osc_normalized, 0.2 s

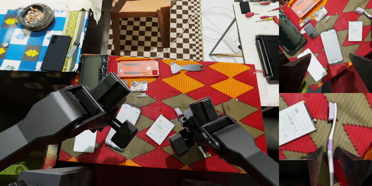R 244 -179 14, 21 13 -97, 53 -85 1, 29. L 249 77 137, 23 -15 -96, -57 -82 0, 86. Camera 133 -14 677, 34 3 -94, 8 -100 0

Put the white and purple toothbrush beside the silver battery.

[-0.002, -0.021, 0.090, 0.000, 0.000, 0.000, 0.22, 0.000, 0.000, 0.000, 0.000, 0.000, 0.000, -1.00]
